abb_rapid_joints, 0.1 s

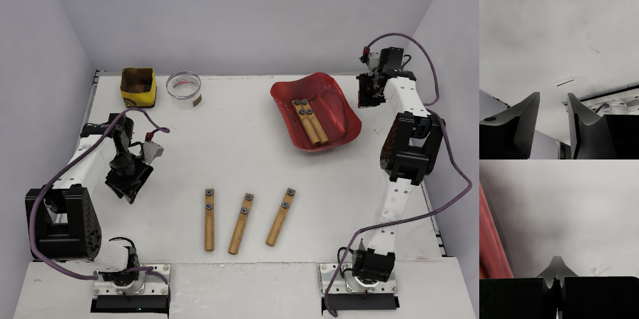R joints -12 130 109 -35 -8 -10, 540 -390 88, 55 6 -83, 9 -100 -1, 0. L joints 1 85 59 -63 0 35, 212 330 104, -1 1 -100, -51 -86 0, 34. Camera -164 18 978, 49 0 -87, -1 -100 0
T_ROB_R: MoveAbsJ [-12.0,130.3,109.4,-35.4,-8.2,-9.5], vmax, fine, tool0;
T_ROB_R: g_MoveTo 0.0;
T_ROB_L: MoveAbsJ [1.0,84.8,58.7,-63.0,0.4,35.0], vmax, fine, tool0;
T_ROB_L: g_MoveTo 34.5;

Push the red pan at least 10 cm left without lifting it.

T_ROB_R: MoveAbsJ [-9.7,129.3,108.0,-34.8,-6.8,-7.6], vmax, fine, tool0;
T_ROB_L: g_MoveTo 35.4;
